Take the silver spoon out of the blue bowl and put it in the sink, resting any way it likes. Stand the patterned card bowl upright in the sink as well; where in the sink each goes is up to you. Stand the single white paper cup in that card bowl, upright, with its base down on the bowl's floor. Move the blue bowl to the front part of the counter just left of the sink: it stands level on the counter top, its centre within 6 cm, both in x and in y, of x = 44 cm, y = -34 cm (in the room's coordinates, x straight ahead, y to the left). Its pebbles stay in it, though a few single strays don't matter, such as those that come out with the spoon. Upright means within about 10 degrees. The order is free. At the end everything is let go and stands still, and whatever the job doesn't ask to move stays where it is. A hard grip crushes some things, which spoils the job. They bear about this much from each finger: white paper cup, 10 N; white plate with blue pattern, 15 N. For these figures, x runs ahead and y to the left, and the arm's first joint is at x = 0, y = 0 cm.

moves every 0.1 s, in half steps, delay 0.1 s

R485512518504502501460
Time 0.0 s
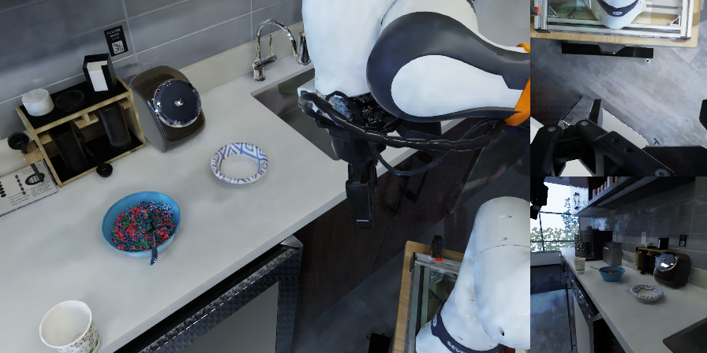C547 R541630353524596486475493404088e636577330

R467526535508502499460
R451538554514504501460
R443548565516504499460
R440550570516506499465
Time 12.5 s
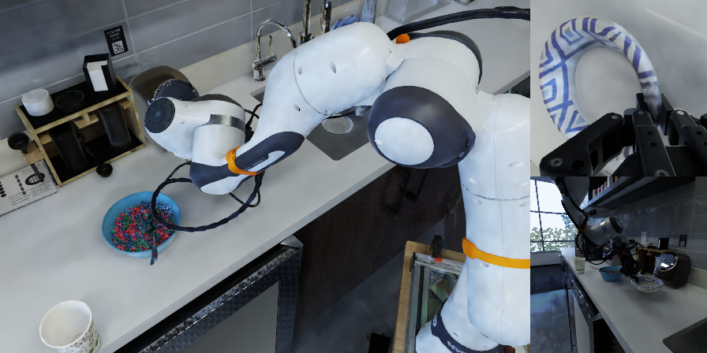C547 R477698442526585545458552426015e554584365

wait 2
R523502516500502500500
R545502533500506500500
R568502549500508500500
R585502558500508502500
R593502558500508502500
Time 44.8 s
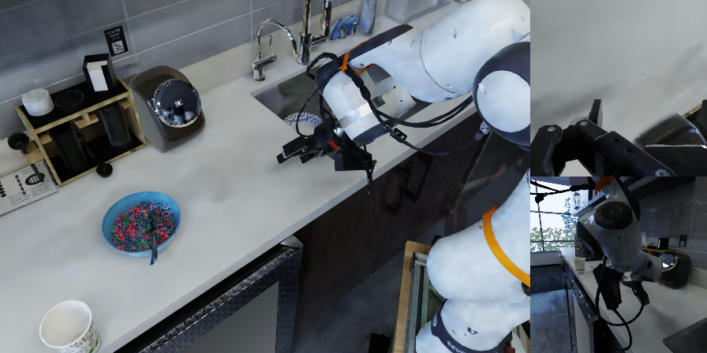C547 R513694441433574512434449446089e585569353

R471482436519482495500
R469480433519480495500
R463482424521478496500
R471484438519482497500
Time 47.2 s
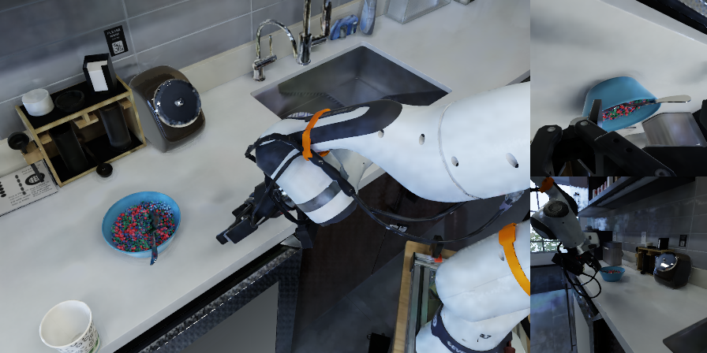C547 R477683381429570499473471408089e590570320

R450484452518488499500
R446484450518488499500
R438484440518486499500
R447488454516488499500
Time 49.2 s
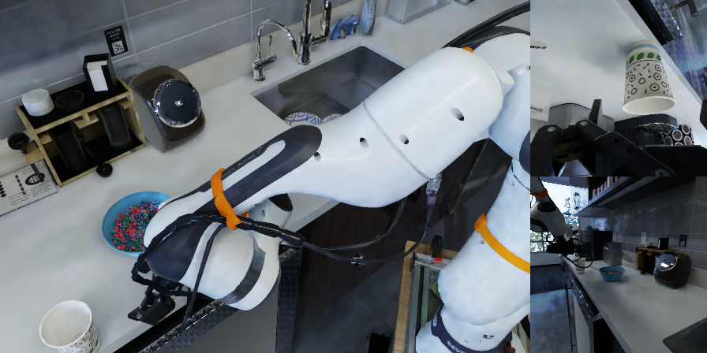C547 R440676340430572493508497400089e570572347

R441514477506494503500
R450512487
R454508496
R457504500503502505500e461526523
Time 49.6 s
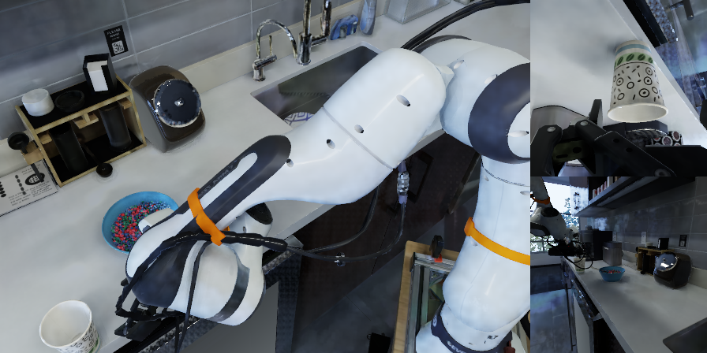C547 R435680336431572491511498401089e562577355

R461502501503502505500e467522516
R463500501503502505500
R465498500505502505500
R465498502505502505500
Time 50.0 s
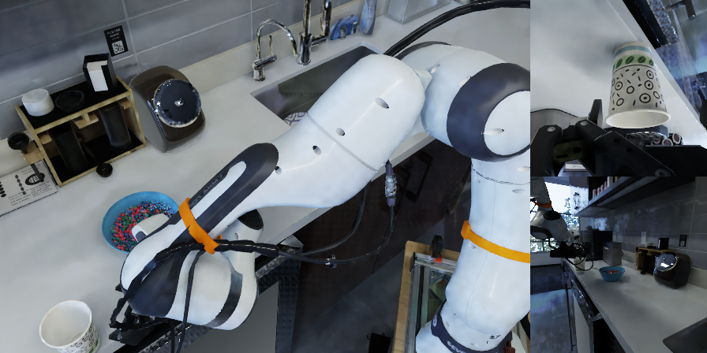C547 R433683336432572490512498401089e558579357

R467498502505502505500
R471494505503502505500
R475490506503502505500e487510504
R477486506505502507500
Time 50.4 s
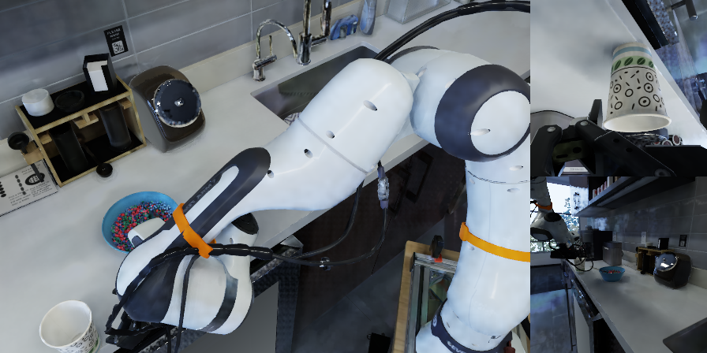C547 R431685335432572490511497401089e556581358

R479484504505502507500
R481486503505502505500e494504501
R490490500e496502497
R490490500
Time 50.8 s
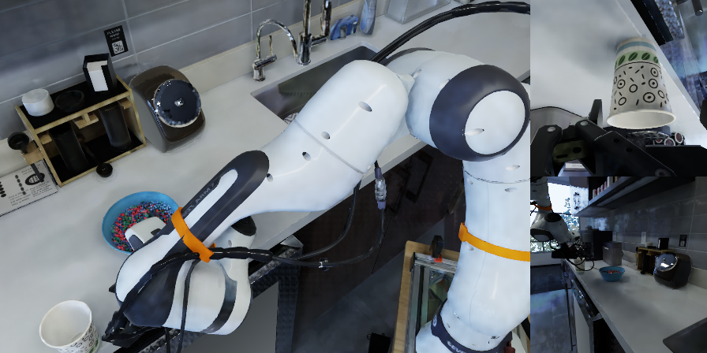C547 R430684336430571492511499401089e555581358

R493492503
R495498505
R499502504
R499502504
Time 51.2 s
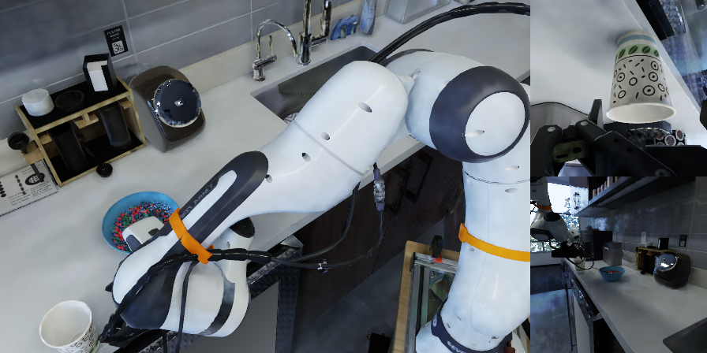C547 R429683336430571493510500401089e555581358

hold
hold
hold
hold
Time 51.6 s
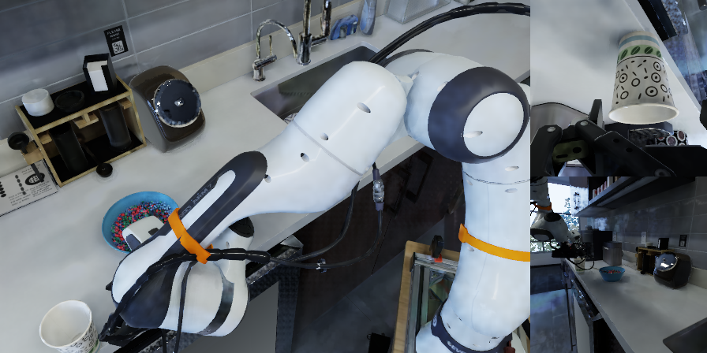C547 R429683336430571493510500401089e554582358

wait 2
R492522497
R483542495
R469566492
R457578488
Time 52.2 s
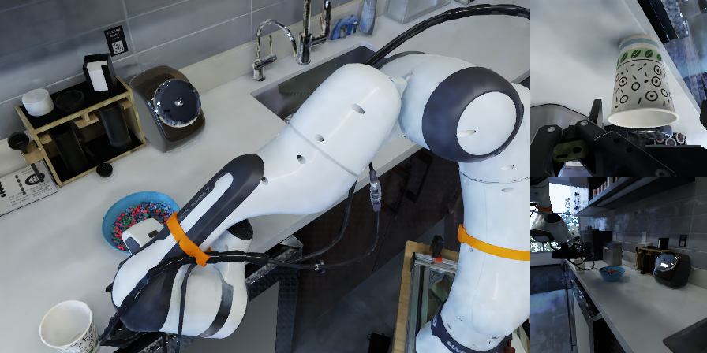C547 R428686336430571493511502401089e551585360

R461564491e443552520
R451548491e452540493
R447528492
R451508489
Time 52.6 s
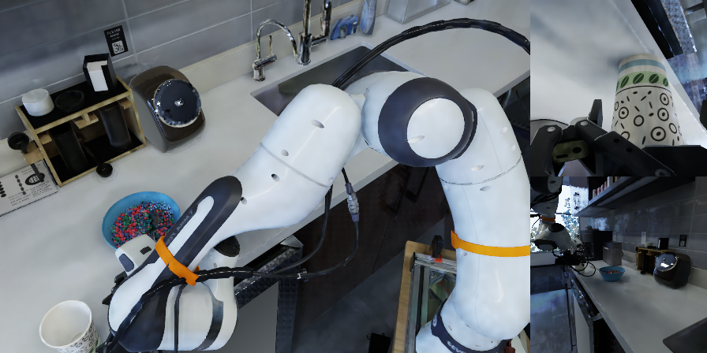C547 R422697336431572494511502401089e544592362

R452498485495500503500
R457498488493500503500
R463500491494500501500
R467502492e492500468
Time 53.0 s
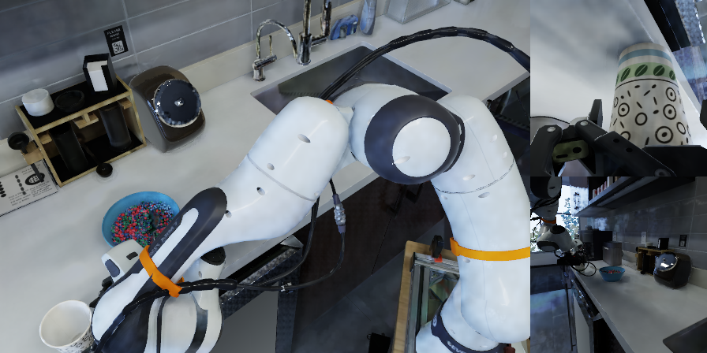C547 R417697335430571494511502401089e540594358

R473502491e494498468
R477500490
R482496489
R481494491494500501500
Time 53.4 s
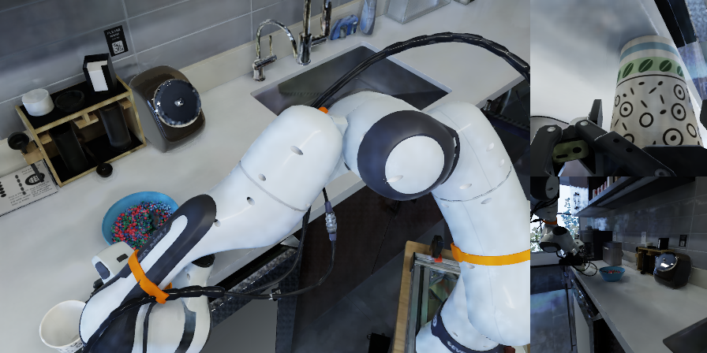C547 R413698334430571494511502401089e538595355

R485494493
R491496494e503492484
R495498495e505492485
R499498494
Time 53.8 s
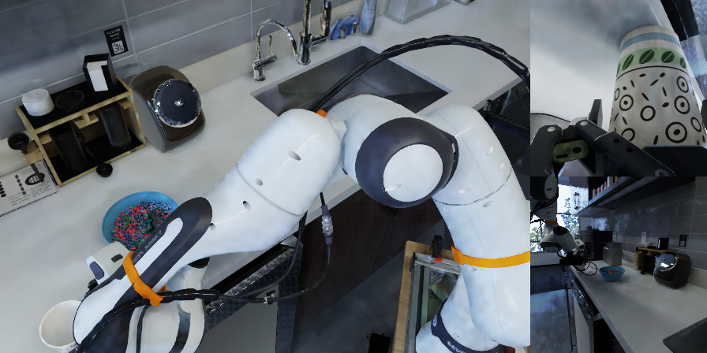C547 R410698334429571494511502401089e537595353

R504494491
R504492491
R505492495
R509496498
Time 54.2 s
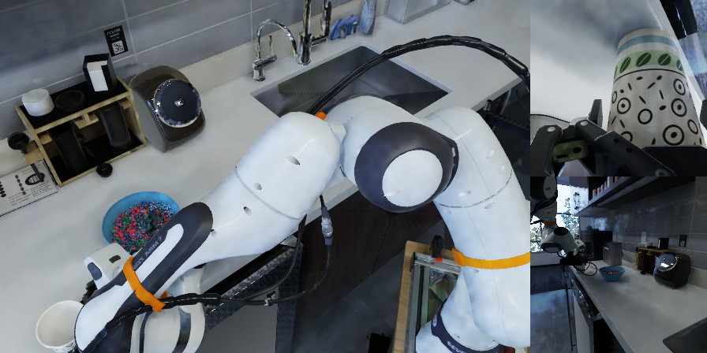C547 R410697333429570492511500401088e537595352

R510500500
R510502500
R506502499
R504502499
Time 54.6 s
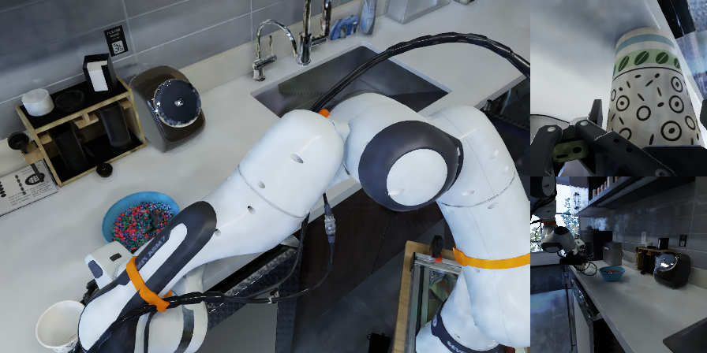C547 R411697333430571492511500401088e538594352

hold
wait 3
R494500501
R490500500
R486500499
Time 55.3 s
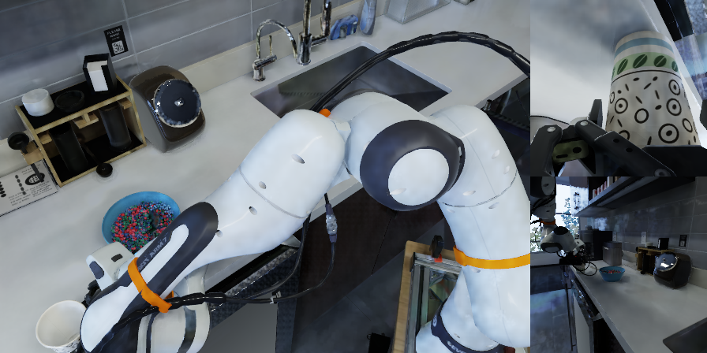C547 R411698333430571492511500401088e538594351

R482498497
R482496497
R487496496
R488496498
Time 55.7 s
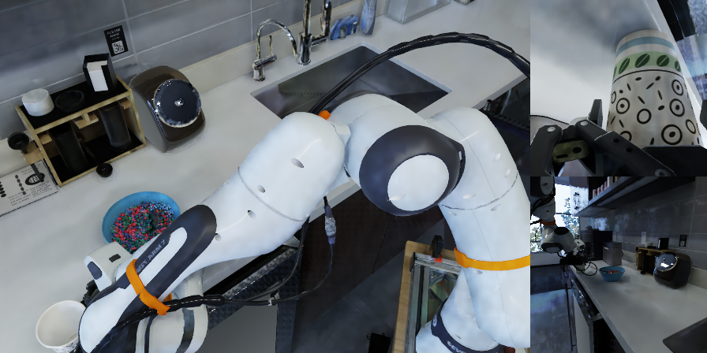C547 R410698333430571492512501401088e538594350

R490498498
R492498499
R492500499
R494500499
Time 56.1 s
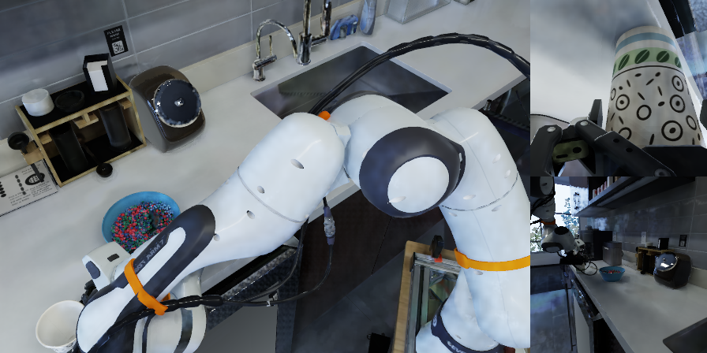C547 R410697333430571492511500401088e538594350

R496502499
R498504500
R498504500
R500506502
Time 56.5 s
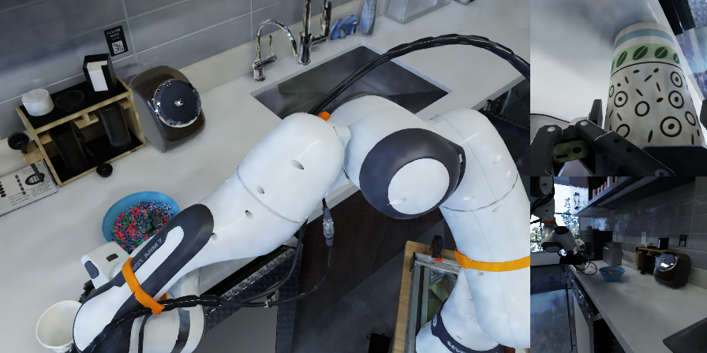C547 R409697333430571492511499401088e538594349

R498504502
R498504502
R498504500
R498504500
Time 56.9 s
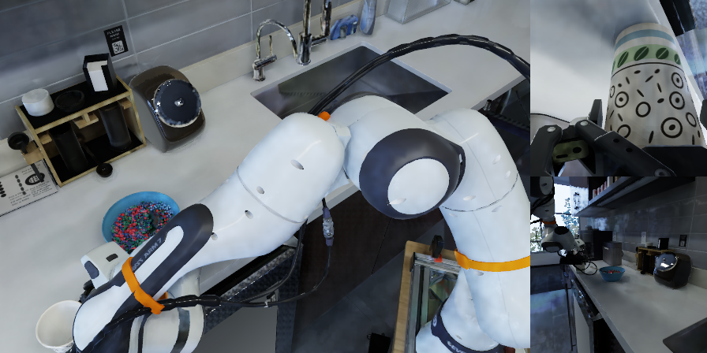C547 R409697333430571492511500401088e538594349

hold
hold
hold
hold
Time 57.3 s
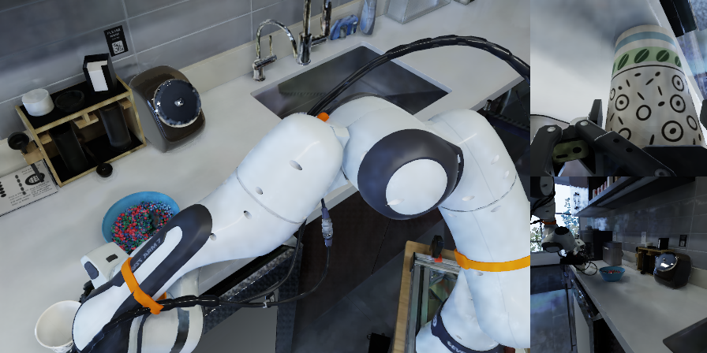C547 R409697333430571492511500401088e538594349

hold
R500500500500500500484
R500500500500500500484
R500500500500500500488
hold
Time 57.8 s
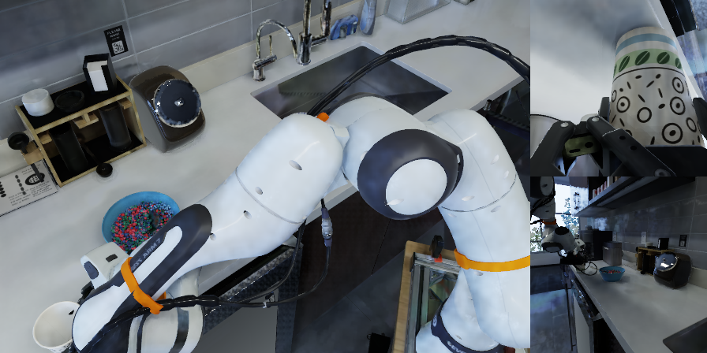C547 R409697333430571492511500401073e538594349

hold
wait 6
R502492498
R502484498
R502464498
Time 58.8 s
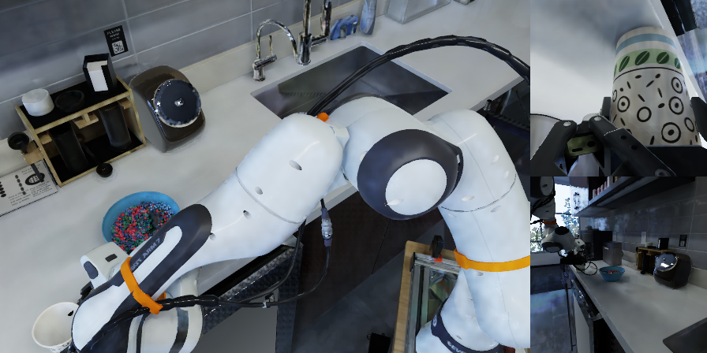C547 R409697333430571492511500401073e538594348

R504446499
R504428499
R506416499
R510434500
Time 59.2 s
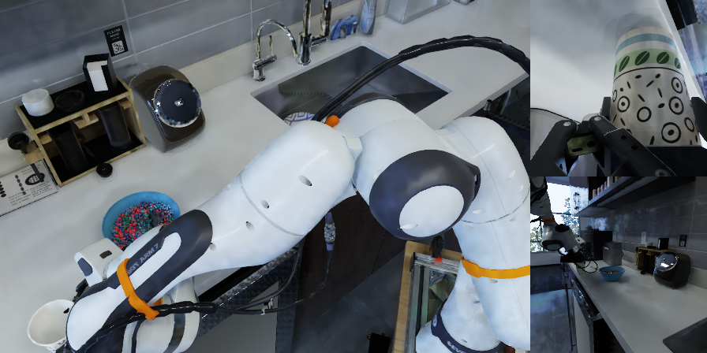C547 R407691333430571492512501401073e540591341

R516458501
R519482506
R519494508
R519496508
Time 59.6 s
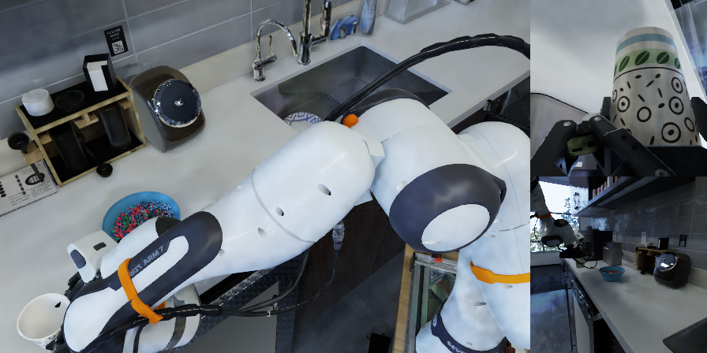C547 R407687332429570492512501401073e543588337

R517494505
R514492503
R510490500
R506492499
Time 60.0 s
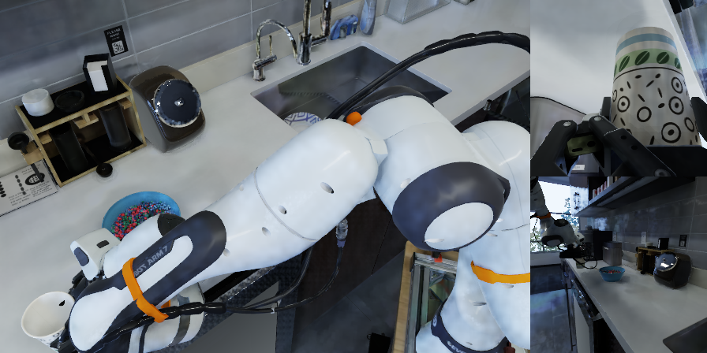C547 R409687333430571492511500401073e544587337

R504496499
hold
hold
R496502499
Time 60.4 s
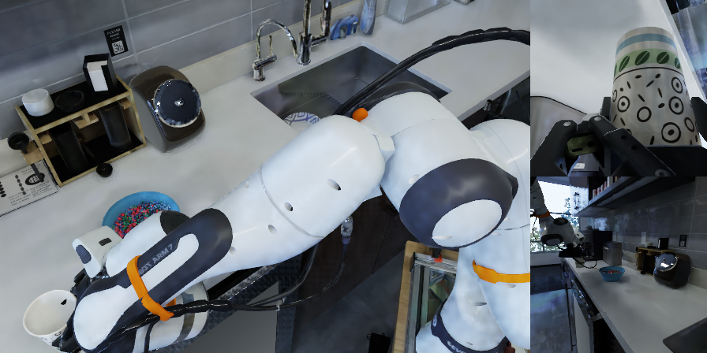C547 R410686333430571492511500401073e546586337

R496502499
R496502499
R496502499
R496502499
R496502499
R496502499
R496502499
R496502501
R496502499
R496502499
R496502501
R496502501
R496500501
R496500501
R496498501
hold
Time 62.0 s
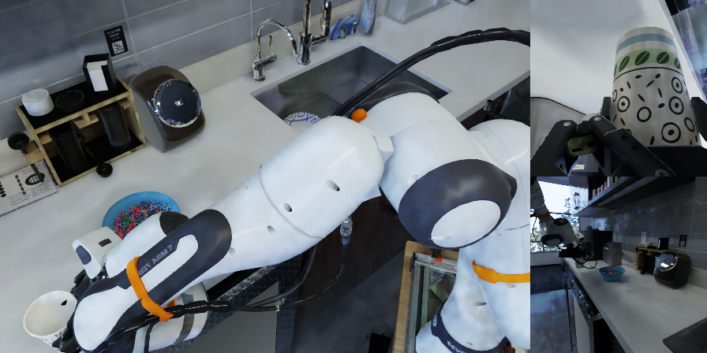C547 R409686333430571492511500401073e545586337

hold
hold
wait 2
R512488523500504500500
R524476545
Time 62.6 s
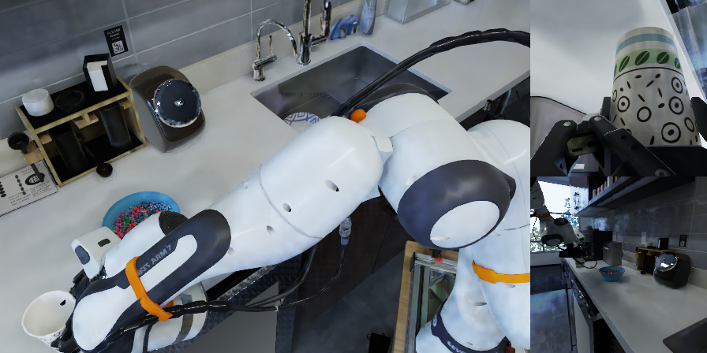C547 R409686333430571492511500401073e546586337

R539464566500508500500
R553454579500508500500
R565450579500506498500
R561458556
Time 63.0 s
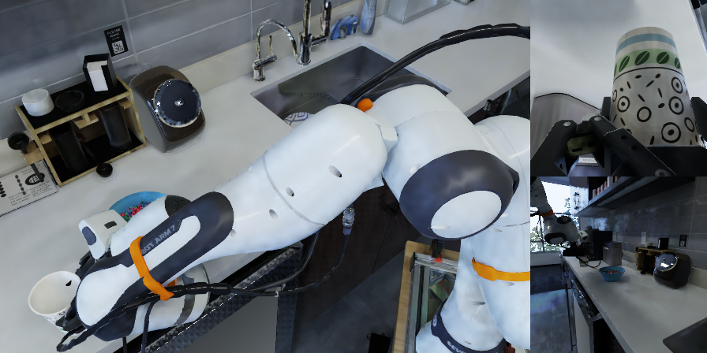C547 R411682345429570496506501400073e548584340

R566462551498502498500
R570464553499502496500
R576464565499504496500
R566470551
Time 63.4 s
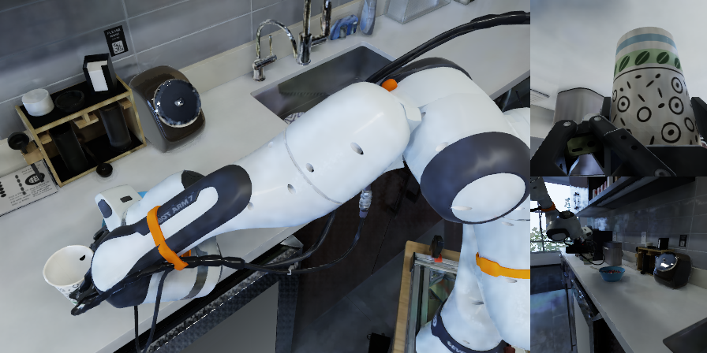C547 R416677354428570499503501400073e554580342

R570468553496502497500
R571468558496502497500
R575466567496504497500
R566472551
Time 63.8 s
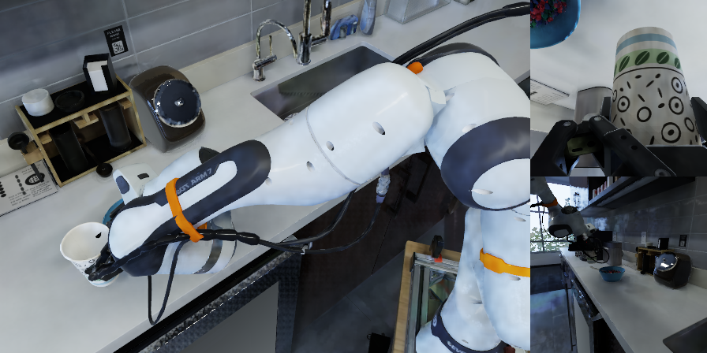C547 R422672364428570502499501400073e560576343

R568472551496502497500
R572472554496502497500
R576472563497504495500
R568476551
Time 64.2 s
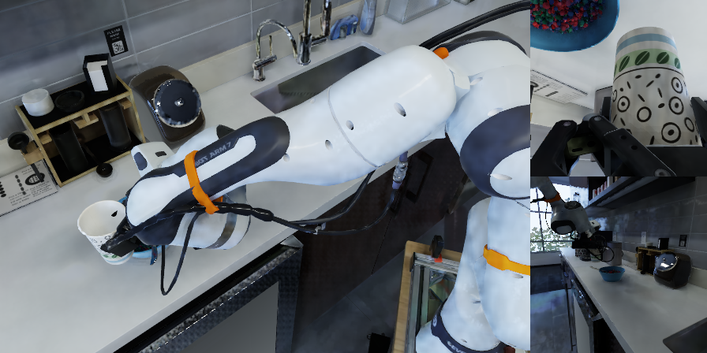C547 R428668374428570504496502400073e566574345

R570478551496504497500
R572478554494506497500
R576478561494506497500
R567482547494504497500
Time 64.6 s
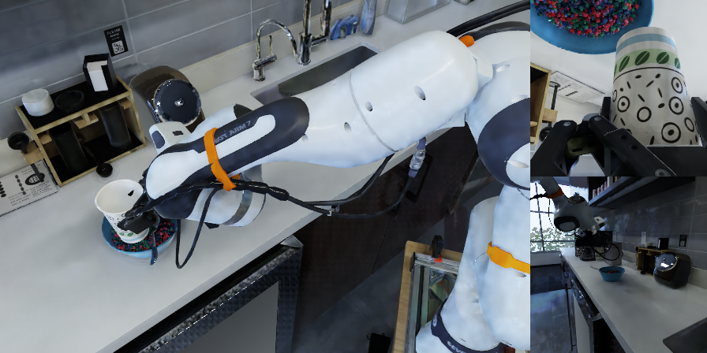C547 R434665384429570507493502400073e571572346

R570482549494504497500
R572482552496504497500
R576482561496504497500
R567486547
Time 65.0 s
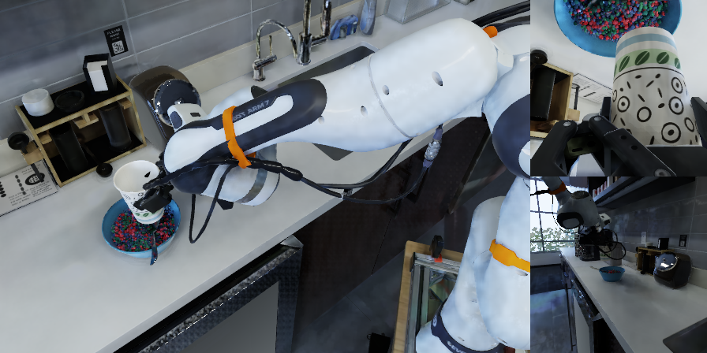C547 R441663394429570509489502401073e576570347

R569488547496502497500
R572488550496502497500
R577488559496504497500
R567490545
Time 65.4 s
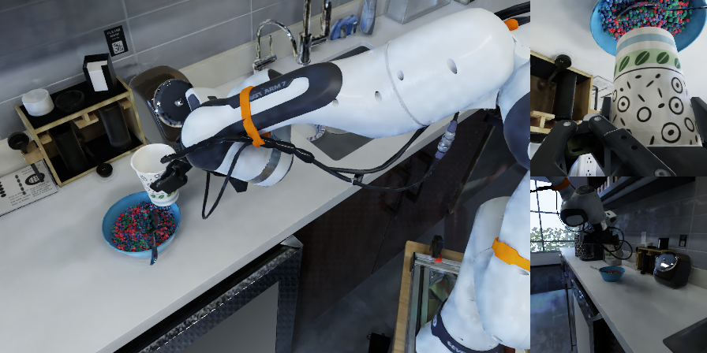C547 R448661404430570512485502401073e580569347

R569492545496502499500
R571494547
R577496555496502499500
R565496542
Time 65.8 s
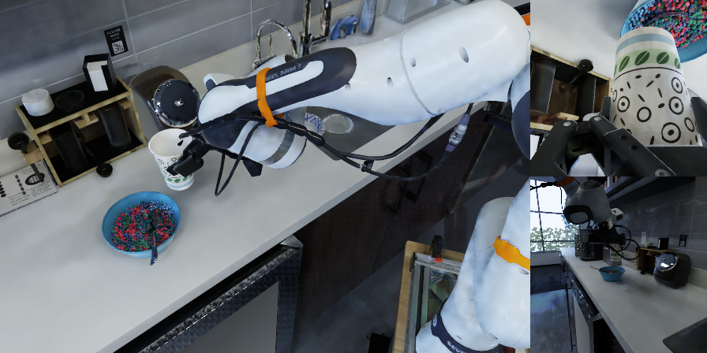C547 R455660414430571514483502402073e584569348

R567496543494502501500
R567498543494504501500
R574498552494504501500
R562500538
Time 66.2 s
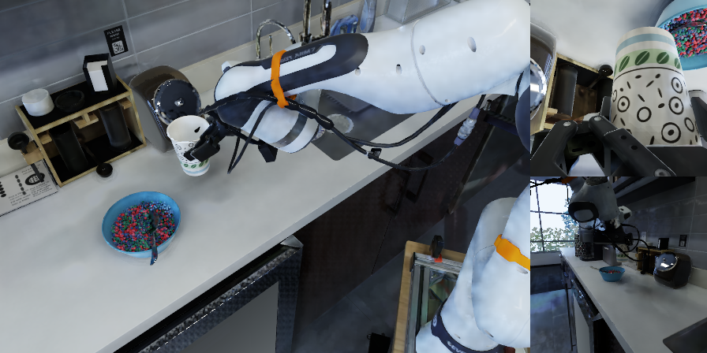C547 R463660424431571516479502402073e586568349

R564500538496502501500
R566502540496504501500
R573506548494504501500
R561504535493502503500
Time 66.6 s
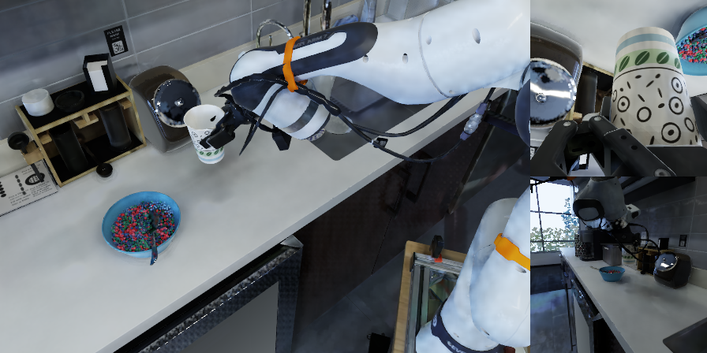C547 R471660433432571519476503403073e588568350

R564506538493502503500
R563506542495504503500
R568508549495504503500
R555506534495502503500
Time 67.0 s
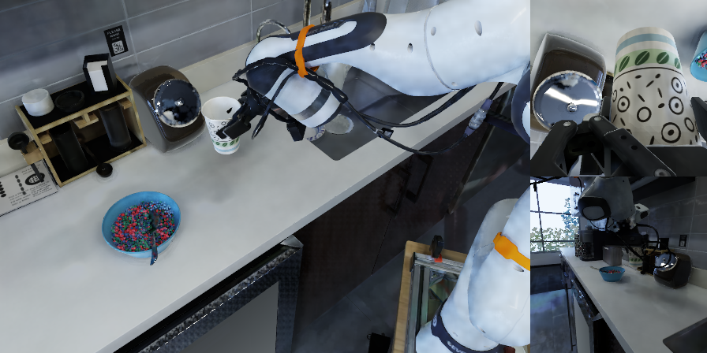C547 R479661442433571521474503404073e589568351

R556510539493504503500
R555514543493504505500
R562518552495504505500
R549518543495504503500
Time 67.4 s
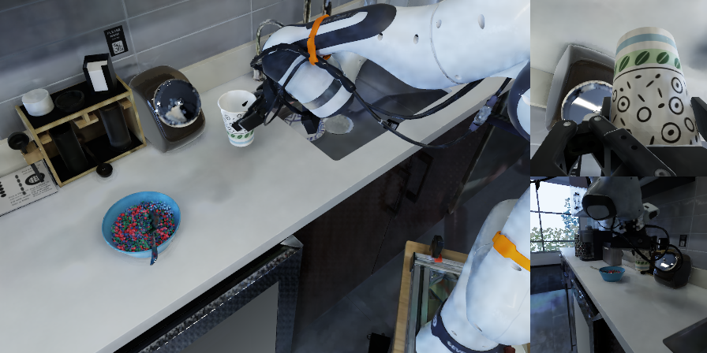C547 R488663450433571522471502404073e590568352

R548520547495504503500
R548522551495504503500
R554526559495506503500
R544522549495504503500
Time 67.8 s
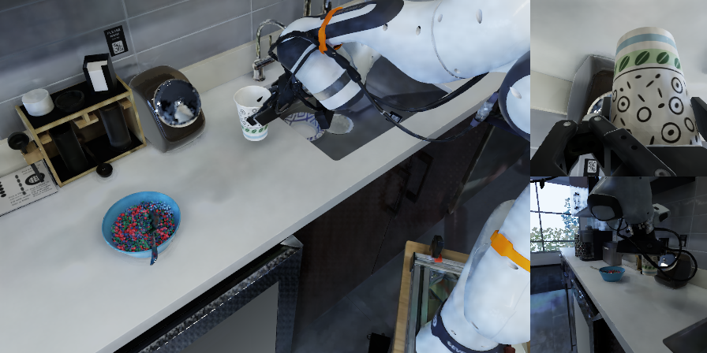C547 R496666458434571524468502405073e589569354

R546522551495504503500
R547524555495504503500
R554526563495506503500
R544522551497504504500
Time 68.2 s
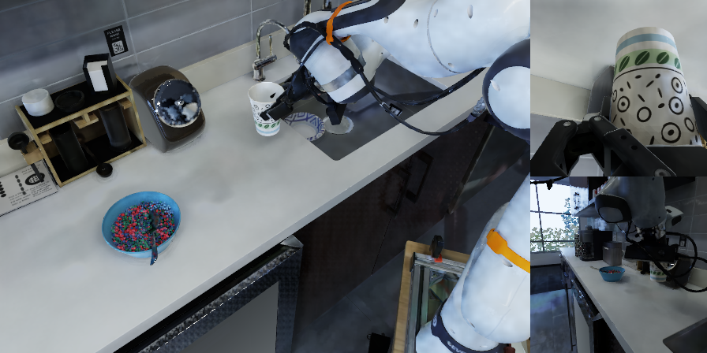C547 R504669466435572525465502406073e587570357

R543524553497504504500
R545524555497506504500
R551526564497506506500
R543522553497504506500
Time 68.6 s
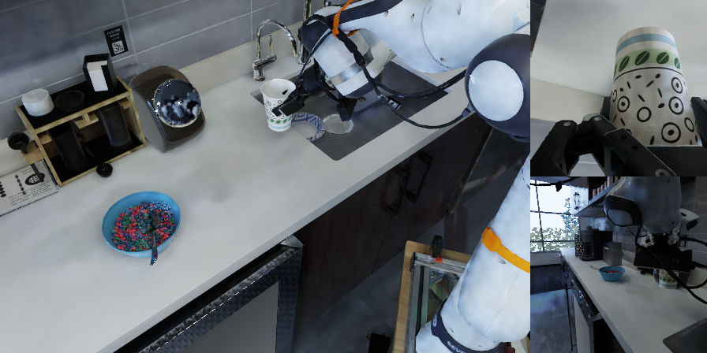C547 R511673475436572528462502407073e585571361

R545522555497504504500
R548522560497506504500
R553524567497506504500
R541520552497506504500
